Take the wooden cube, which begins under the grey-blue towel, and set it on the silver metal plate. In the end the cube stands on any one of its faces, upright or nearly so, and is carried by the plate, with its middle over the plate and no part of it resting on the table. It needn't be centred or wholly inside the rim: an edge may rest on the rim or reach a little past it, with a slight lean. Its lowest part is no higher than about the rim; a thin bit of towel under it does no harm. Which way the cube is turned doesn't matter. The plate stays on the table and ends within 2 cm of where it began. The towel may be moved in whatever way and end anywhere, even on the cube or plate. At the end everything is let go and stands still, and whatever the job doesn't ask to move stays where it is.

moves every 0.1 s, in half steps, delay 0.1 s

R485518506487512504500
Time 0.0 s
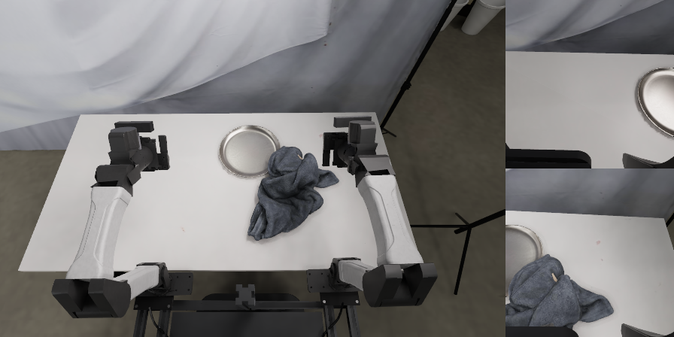C561 R567689357500569572600499502074 L422686357499564577600500501073

R472536513475522507500
R453566520454540512500
R441598517435554516500
R440616509421564516500
R444618497417570516500
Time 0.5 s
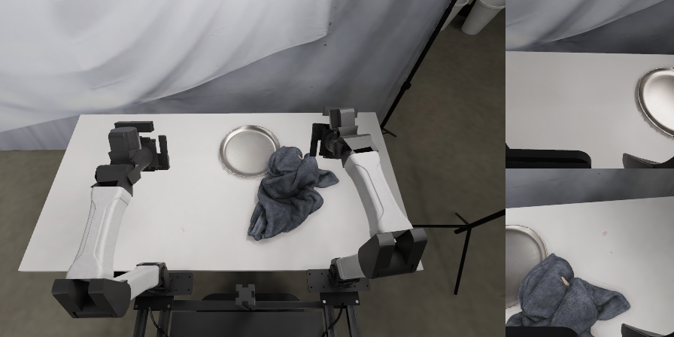C561 R557695364503581559599505487074 L422686357499564577600500501073

R455598486428566513500
R465580477438558510500
R482550465455540504500
R494528467472526500500
R498516468480514499500
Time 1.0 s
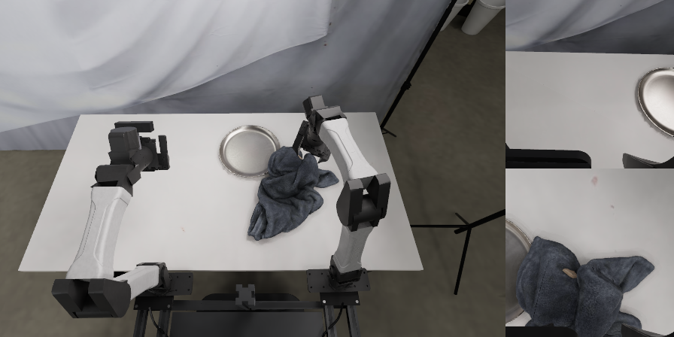C561 R549710367509596526590503456074 L422686357499564577600500501073

R499512476486508498500
R500512484488504498500
R500514486490502499500
R499514490492502499500
R499514494494502499500
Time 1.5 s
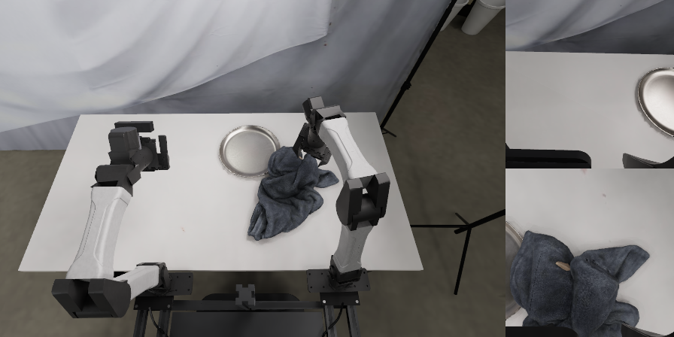C561 R549710364510597521588501452074 L422686357499564577600500501073

R499512496
R500508498
R500504498
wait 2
R507520507498498500500
R512538516
R517560526496498501500
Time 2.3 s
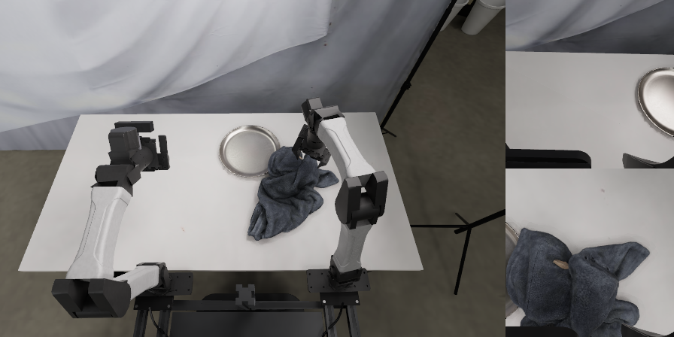C561 R548712364511598518587500451074 L422686357499564577600500501073

R518570531
R520564533498498504500
R518552531
R511538528
R507532521504496502500
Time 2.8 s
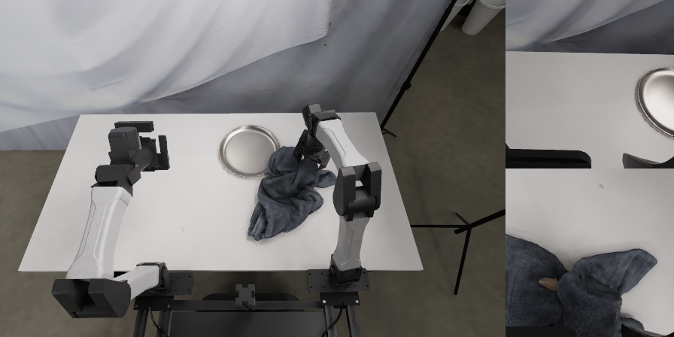C561 R551723367511598514587497450074 L422686357499564577600500501073

R506528517
R506526515
R507526511
R507526511
R506526513
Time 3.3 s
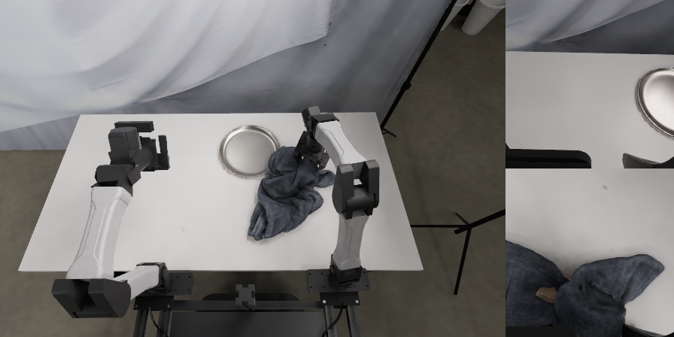C561 R551727368511598514587497451074 L422686357499564577600500501073

R508528513
R506526513504498502460
R506524513502498502460
R505526511502498502460
R501528506500496502460
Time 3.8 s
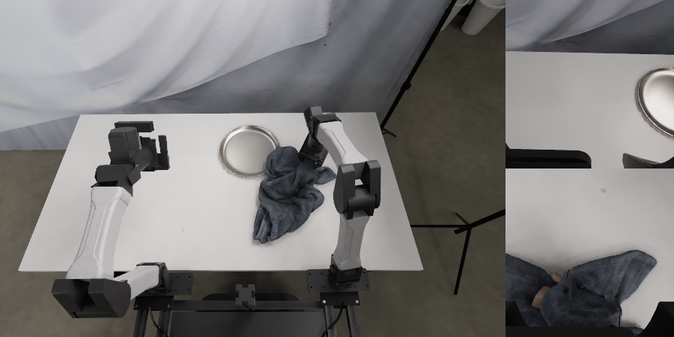C561 R553727369510598515587499450032 L422686357499564577600500501073

R497526506500496502478
R499526504498496500489
R499522504498496500490
R499522504498496500490
R499522504
R499522504
R499522504
R499522504
R499522504
R501522504
R499520504
R499522504
R504492501502498498490
R508464499506498497490
R512420498513498492490
R519374494520498488490
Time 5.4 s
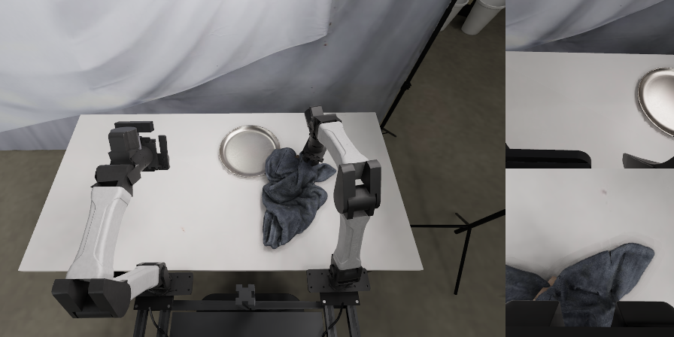C561 R553728370510598516587500450010 L422686357499564577600500501073

R532334490528498485490
R527350493528498489490
R538344489530496488490
R561356483526496485491
R586358477526498483491
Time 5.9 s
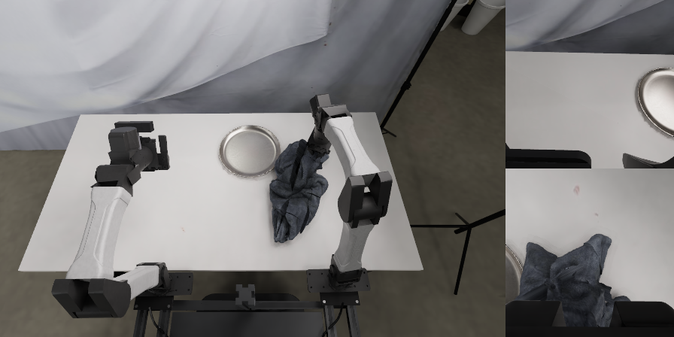C561 R556709369514595527587501451009 L422686357499564577600500501073

R612358472531498482491
R594386476526500483491
R600388476526498483491
R585404481524496485491
R581410482524494485491
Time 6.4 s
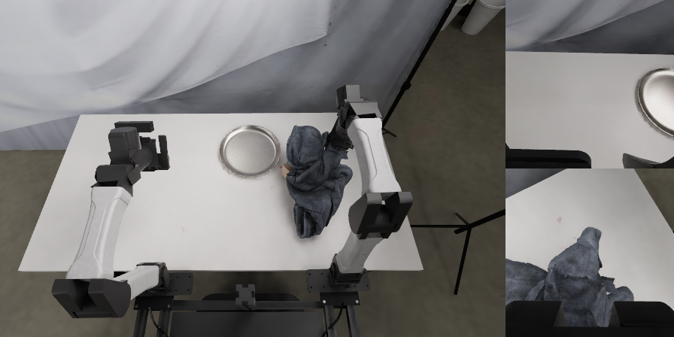C561 R571693366520591536587500451009 L422686357499564577600500501073

R560422485522496489491
R532434490519494492491
R512446498517494494491
R506452499515496496491
R504452501515496496491
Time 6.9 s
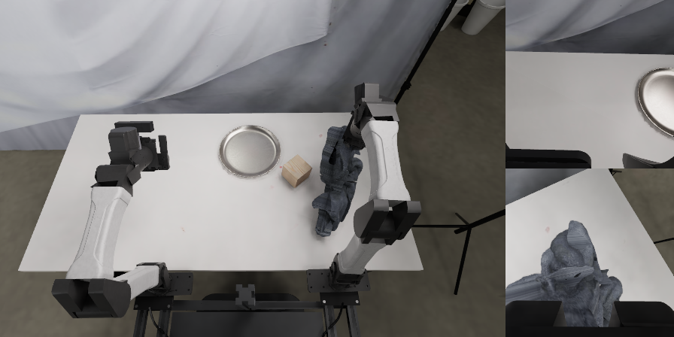C561 R580688364524589539587498451009 L422686357499564577600500501073

R504452501517496496491
R504456499514498498491
R502466498512500498491
R502480500506500499491
R502496502
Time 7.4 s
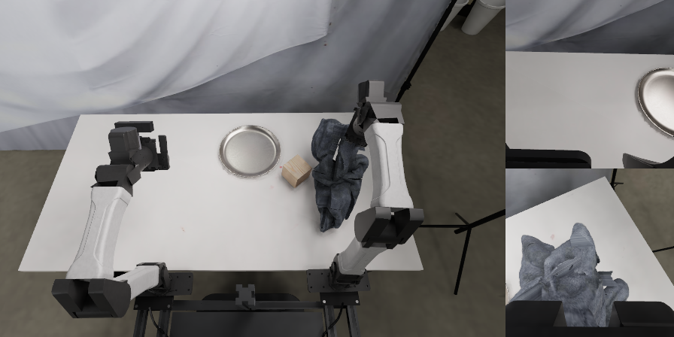C561 R580682364524586546588500453009 L421686357499564577600500501073

R502508502
R500512502
R500512502
R502512500
R502512500
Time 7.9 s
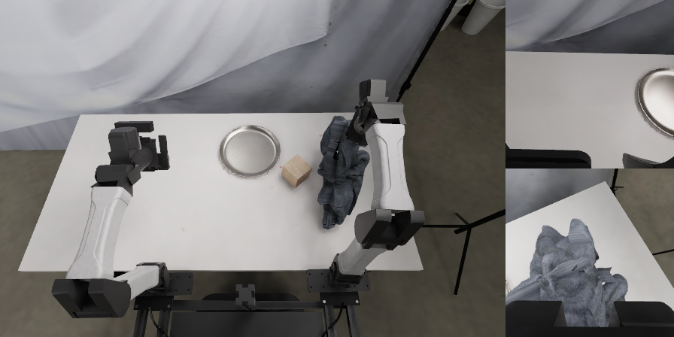C561 R580681364524585547588501453009 L421686357499564577600500501073

R502512500
R500510500
R500508500
R500504498
hold
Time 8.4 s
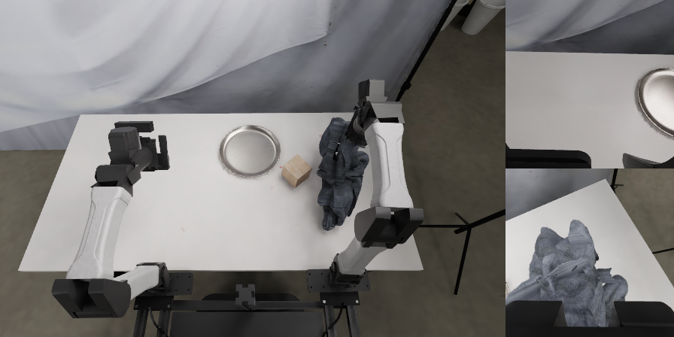C561 R580682365524586546588500453009 L421686357499564577600500501073

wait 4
R525508493498498502492
R552518488496496501491
R575526483494494503492
R583532480493490505492
R577528483495484507492
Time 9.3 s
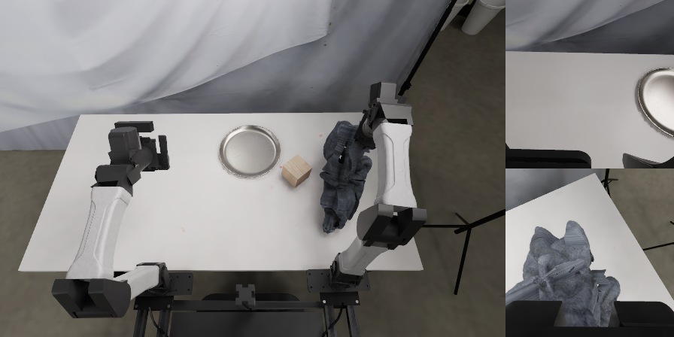C561 R589685362525588541587498451008 L421686357499564577600500501073

R545518496499482506492
R542522501501482506492
R546534502499480506492
R559546499497480508492
R565562496495482507492
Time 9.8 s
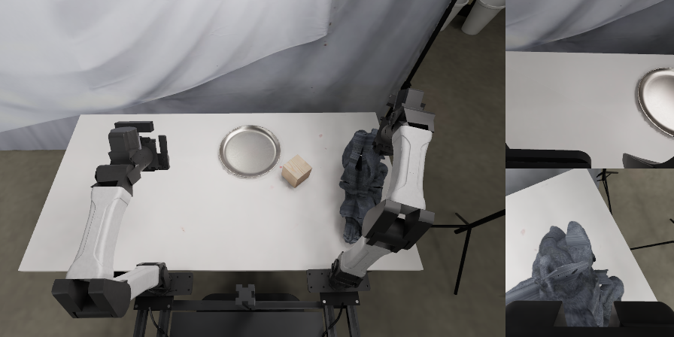C561 R602689358521590539589499455008 L421686357499564577600500501073

R559574499495482507492
R544576504495480507492
R529582510497478506492
R525586513499478504492
R516580514501480504492
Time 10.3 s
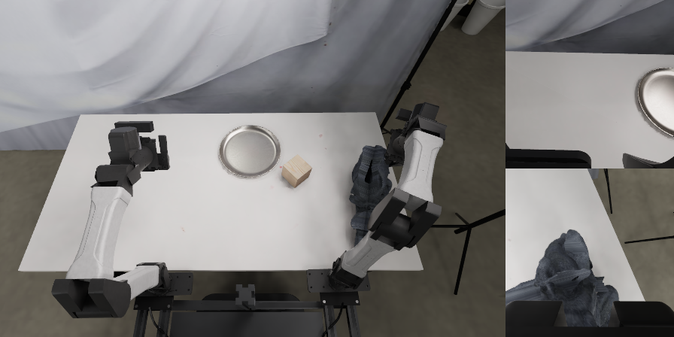C561 R613702355516593533592499460008 L421686357499564577600500501073

R514578516503482504492
R514572518504486502492
R512566516504488502492
R508560515504488502492
R507544511504490502492
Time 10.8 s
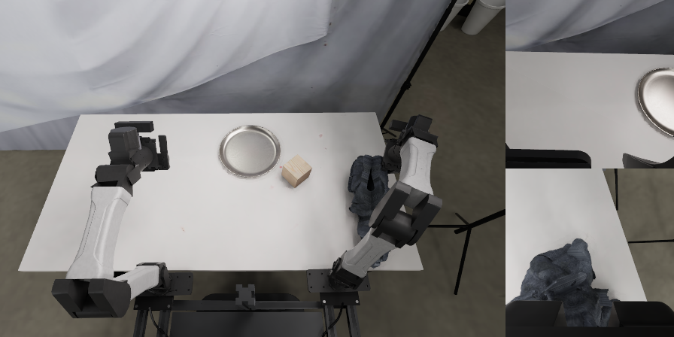C561 R615715356512594532594499467008 L421686357499564577600500501073

R505540507503492504492
R501538506501494504492
R500540502499494506492
R498542502499494506492
R496540499499494506492
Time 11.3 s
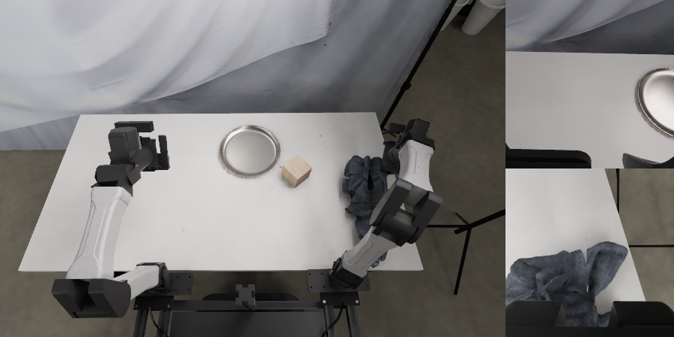C561 R617720357512593534595498470008 L421686357499564577600500501073

R497542496497494506492
R497542494497494508492
R497538494497496508492
R495532493497496508533
R495526495497496508533
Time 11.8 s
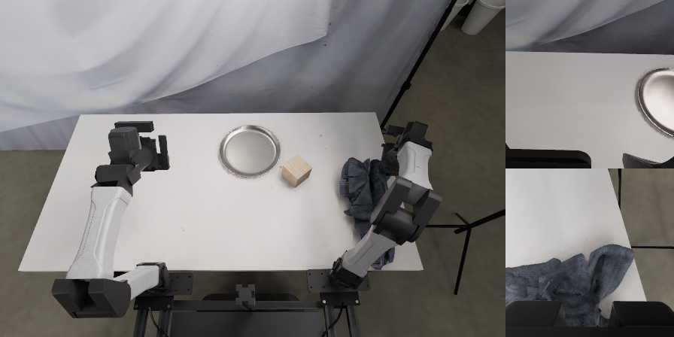C561 R617723357512593534596498471010 L421686357499564577600500501073

R493524495497496508529
R493522495499496506508
R493518495499498506500
R494516497
R498508502
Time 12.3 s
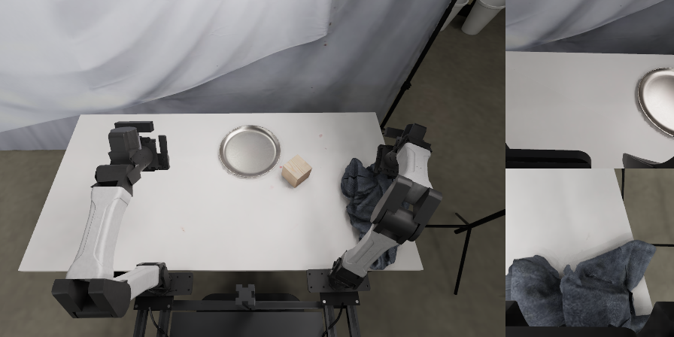C561 R617726356509594533596500472041 L421686357499564577600500501073

R500504502
hold
hold
hold
hold
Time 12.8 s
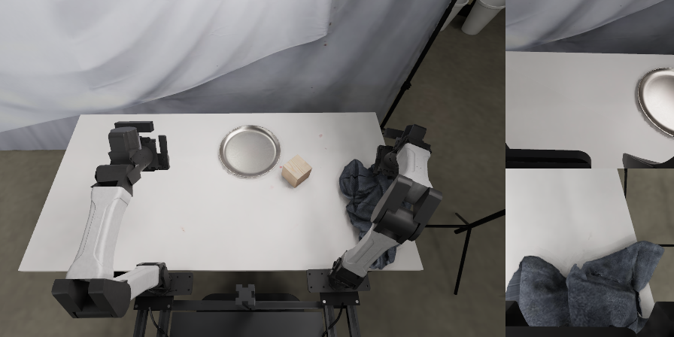C561 R616726357508594533596501473041 L421686357499564577600500501073

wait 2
R492480501502494500532 L530510506502512500500
R485460504504488502532 L559520511502526500500
R469426506507478505520 L600534519504542501500
R456394511513470506500 L626548522504554501500
R435388520523454509500 L638556525504560501500
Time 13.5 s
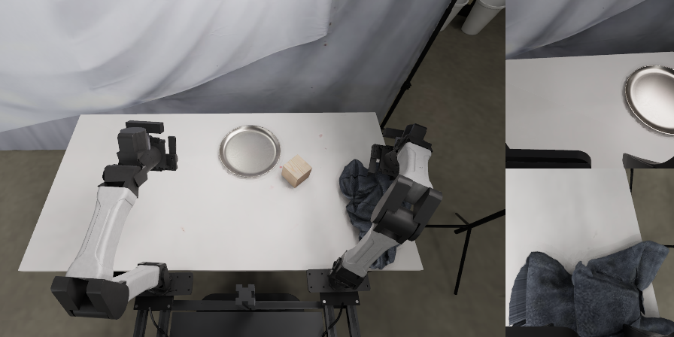C561 R615724357504594533597504477074 L431687358508562578599500489073

R415392519529440512500 L639558530504564501500
R395426519530430514500 L639556532506564499500
R389456518530424516500 L641552530508564499500
R387480518530422516500 L644550528510564499500
R389494516532422518500 L646550526510566499500
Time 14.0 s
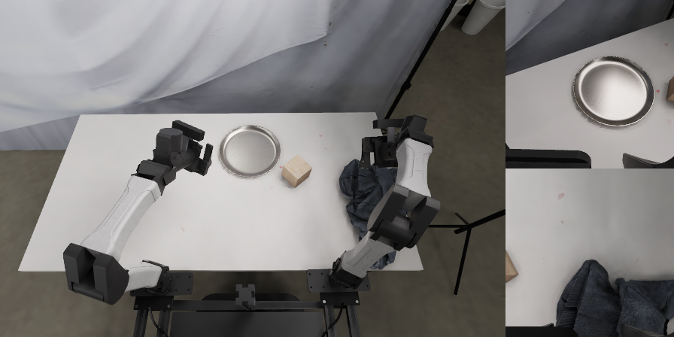C561 R601713361483588545598513513074 L458697363538561570587501452073

R392496523534422516500 L646550526510566497500
R394490527540422515500 L646542526510566497500
R395488531542422515500 L647530531513568496500
R394490529542422517500 L649522531515568494500
R394496527540422517500 L650524529515568494500
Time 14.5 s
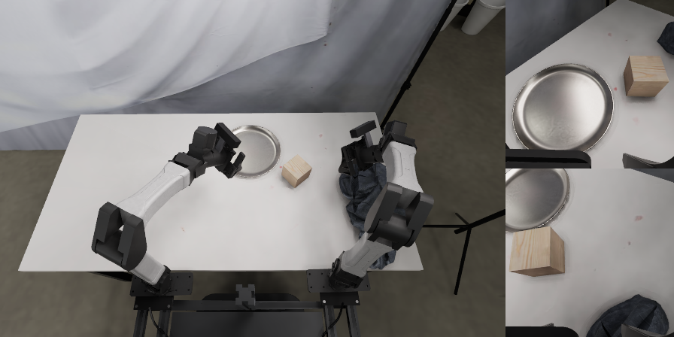C561 R582717365452576543579518558074 L486709367562560550562502421073

R394506525536422519500 L649532521513570496500
R395514521532424518500 L647540517511570495500
R397510517532424520500 L644544512508570497500
R413496517530436516500 L621544501506562499500
R429484517530446514500 L601544495502556500500
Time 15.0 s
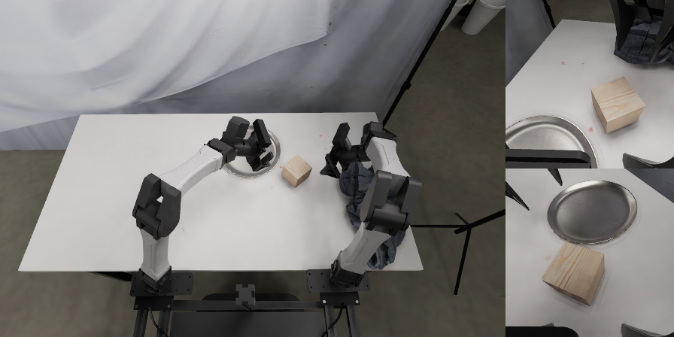C561 R562722369427563526543512590074 L515714374580554526526509404073

R454478510521466511500 L559536483498538504500
R473478507513480508500 L527528481496524503500
R484480502507490505500 L503526476493514505500
R488482502506494503500 L500522482494508503500
R492484503504496502500 L500520486494506503500
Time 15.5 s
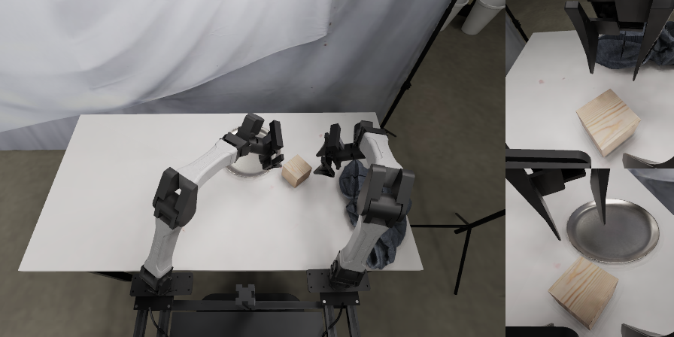C561 R556721370420557519526504597074 L525717374583554513508511401073

R492484503 L502518488494504501500
R494486503 L502518488494504501500
R494490503 L501516492496502501500
R496494501 L501516494
R498498500 L501512496
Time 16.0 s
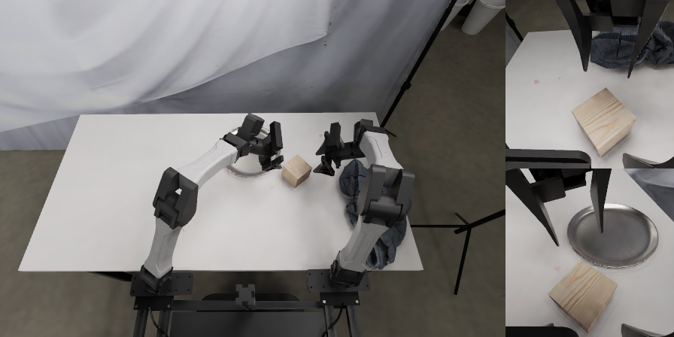C561 R555720371419556518524503597074 L525718373583554510506510401073

L501508496
L500504498
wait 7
R498524500 L506528497
R496548499 L513552494
R494570497 L519570494500502500500
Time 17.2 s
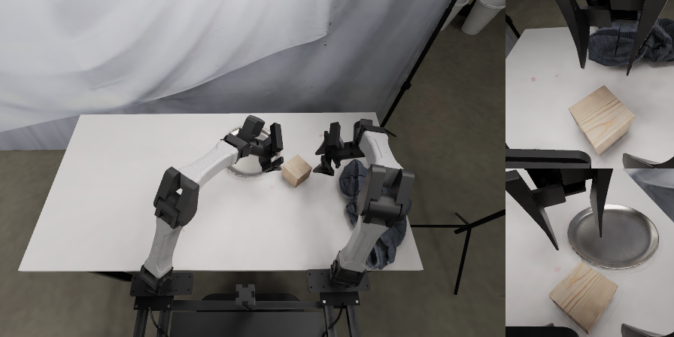C561 R555720371419556519524502597074 L525721372583555509505508400073

R493580493 L522570499
R492576497 L521552507
R496562501 L521532513507498495500
R496548501 L518512518509496493500
R492536501 L522504519509496493500
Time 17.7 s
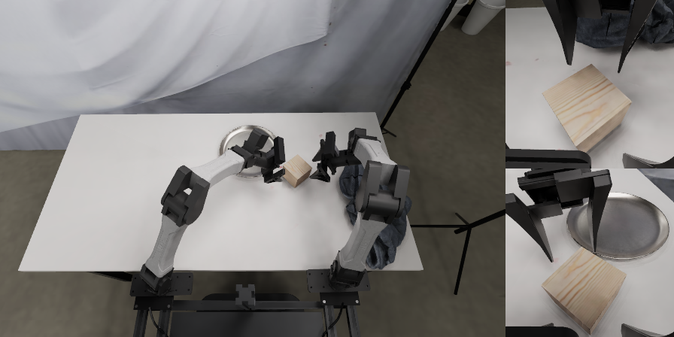C561 R554731370419556518523503597074 L528736368582557505503505400073

R486530498 L522502515509496495500
R484528496 L523504513506496497500
R483528494 L521504513506496497500
R485528492494504499500 L520502515506496497500
R485526492494504499500 L520498519506494497500
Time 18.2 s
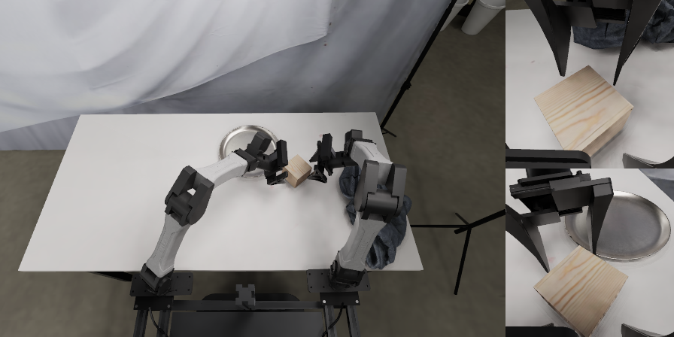C561 R552734371419555519523500597074 L531739367583556505502506400073

R489524493494504499500 L518494520506494497500
R495518495496504499500 L516486520506494497500
R499516494 L513480522509496495500
R501514492494504499500 L513474524509496495500
R499514490494502499500 L511472526509496495500
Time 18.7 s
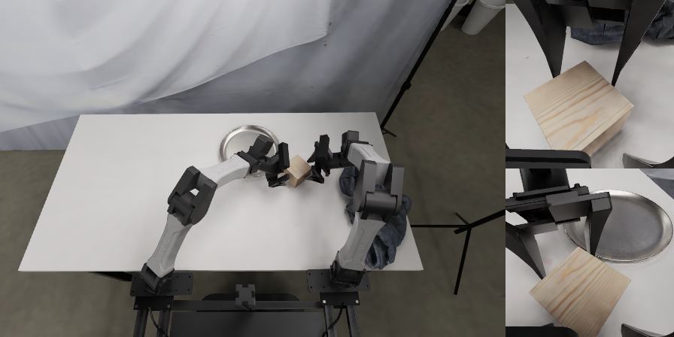C561 R550736372419555520524500597074 L532742366582557504502505400073

R499514490494502499500 L511472526509496495500
R499512490494502499500 L509478521509496495500
R499512490494502499500 L504488513504496497500
R501510492 L499496506
R501506496
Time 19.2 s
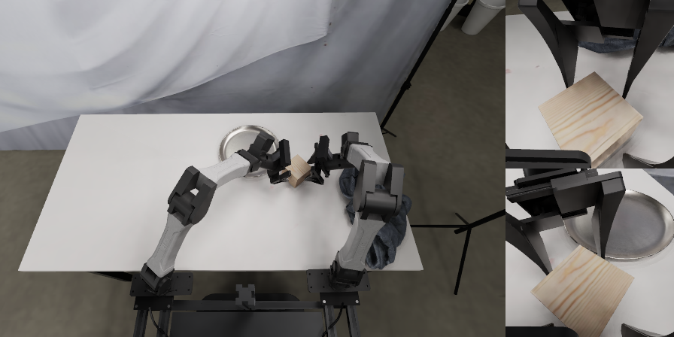C561 R550737371419555519525503597074 L533739369583555508504508400073

R502504498
R502504500
hold
hold
R496502499 L502500498
R492502501 L508500497
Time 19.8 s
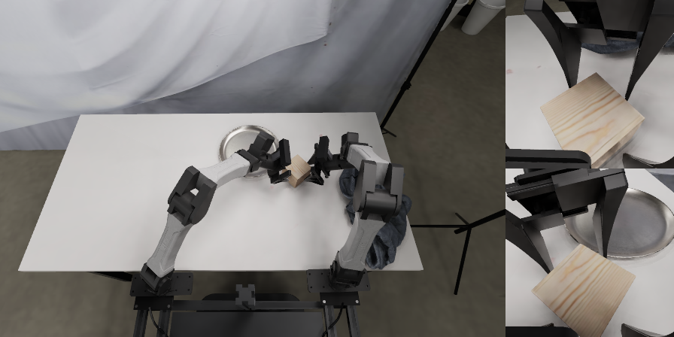C561 R550737371419556519525503597074 L534739370583555508504509400073

R488502500500500500472 L512500498500500500473
R486500502500500500472 L514500498500500500473
R485498504500500500485 L521500497500502500484
R481496504 L529500492
R479496503 L532500490
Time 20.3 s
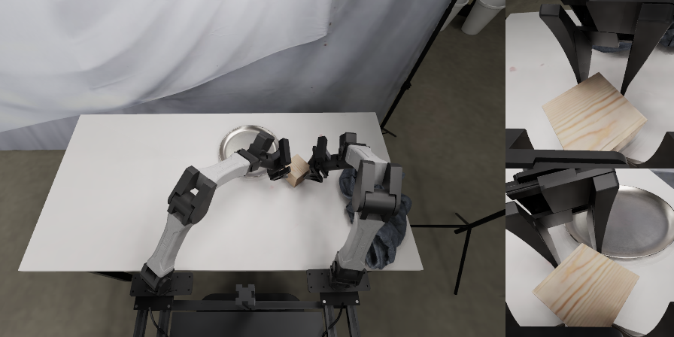C561 R549738371420556519525504597050 L533739371582556510506508401049

R473496503 L538500489
R468496500 L542500485502506496500
R462496499 L548500484502506496500
R462496499 L549500482503508494500
R462496497504494502500 L549500482503508494500
